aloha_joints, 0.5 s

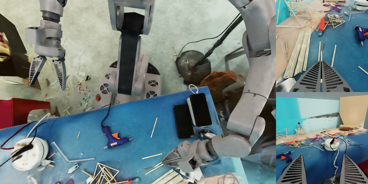R joints -144 5 8 -166 5 -24 6, 211 -261 180, 92 -1 -38, -2 -100 -2, 119. L joints 49 63 30 -91 -33 32 -44, 446 271 17, 43 -50 -75, -76 -64 -1, 0. Base. Camera 300 120 765, -20 -3 -98, -17 99 0
[0.864, 1.099, 0.518, -1.585, -0.572, 0.564, -0.763, 0.00, -2.520, 0.084, 0.136, -2.893, 0.085, -0.415, 0.105, 0.99, 0.000, 0.000, 0.000]

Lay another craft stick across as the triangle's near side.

[0.864, 1.123, 0.503, -1.627, -0.584, 0.609, -0.763, 0.00, -2.520, 0.084, 0.136, -2.893, 0.085, -0.415, 0.105, 0.99, 0.000, 0.000, 0.000]
